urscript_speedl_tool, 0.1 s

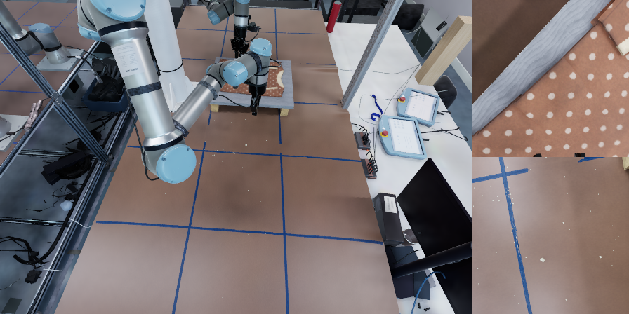R 84 772 792, 0 100 1, 25 0 97, 37. L 14 839 1308, -6 96 -28, 63 -18 -76, 36. Camera 1002, 0 82 57, 100 0 0

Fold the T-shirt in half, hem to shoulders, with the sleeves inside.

speedl(in_tool([0.000, 0.000, 0.000, 0.00, 0.00, 0.00]), a=5) # right
rq_move(149) # right
speedl(in_tool([-0.172, -0.073, 0.042, 0.14, 0.28, -0.77]), a=5) # left
rq_move(147) # left
